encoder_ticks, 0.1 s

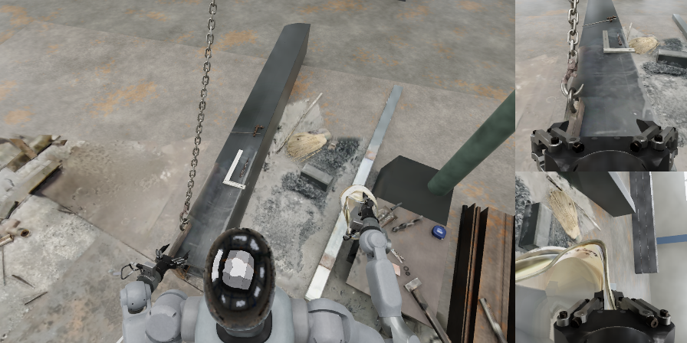R joints -71 37 44 109 -33 -19 -30, 578 -482 245, 92 -12 -36, 34 -16 93, 11. L joints 108 -82 -74 -137 -13 35 45, 303 331 156, 79 -21 -57, -25 -97 1, 97. Camera -105 -39 1382, 56 3 -82, 6 -100 0
1242,2468,2550,3291,1675,1830,1703,11,3281,1115,1200,493,1902,2451,2565,97

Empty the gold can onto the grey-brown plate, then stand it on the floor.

1281,2449,2496,3298,1678,1814,1659,0,3281,1115,1200,493,1902,2451,2565,97
